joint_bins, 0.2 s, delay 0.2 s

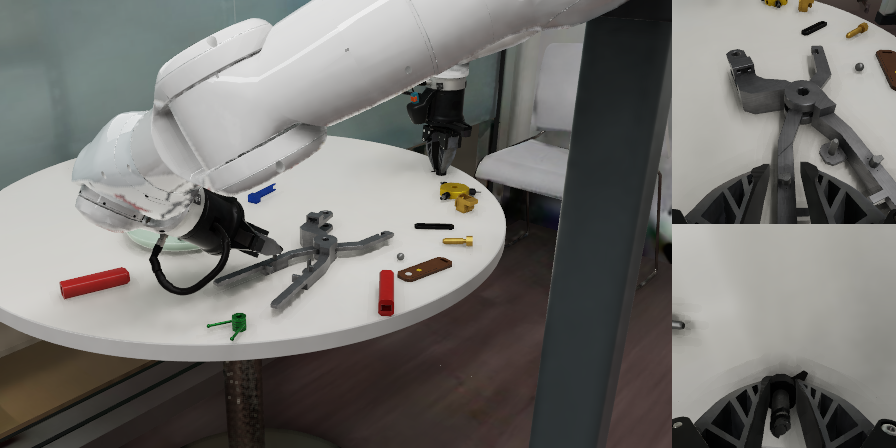R joints -24 -28 1 -65 9 26 65, 428 -440 14, 0 0 -100, 90 -43 0, 21. L joints 35 -53 -10 -57 -37 -15 -68, 425 80 39, -16 -80 -58, -98 20 1, 21. Camera -180 770 465, 53 -75 -39, -82 -58 0

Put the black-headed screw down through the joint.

132 133 129 122 127 130 133 0 128 128 128 128 128 128 128 50
